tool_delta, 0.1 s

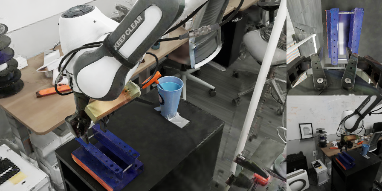R -131 580 586, 0 100 1, 70 0 72, 56. Camera 739, 0 61 79, 100 0 0

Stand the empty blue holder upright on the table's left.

R500500500500500500501
